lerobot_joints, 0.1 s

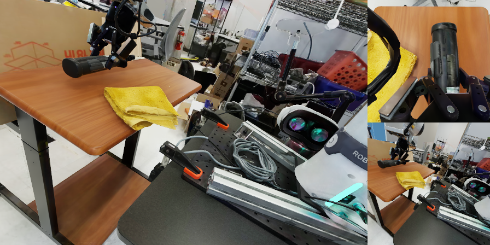R joints -2 42 -2 -93 37 121 57, 650 71 60, -10 53 -84, 99 12 -4, 52. Camera 235 439 253, 27 -82 -51, -83 -46 30
{"j1.pos": -1.7, "j2.pos": 41.6, "j3.pos": -2.2, "j4.pos": -93.1, "j5.pos": 37.2, "j6.pos": 120.8, "j7.pos": 56.9, "grip.pos": 59}

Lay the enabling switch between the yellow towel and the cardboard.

{"j1.pos": -1.4, "j2.pos": 43.5, "j3.pos": -0.8, "j4.pos": -90.5, "j5.pos": 39.2, "j6.pos": 121.1, "j7.pos": 57.8, "grip.pos": 14}
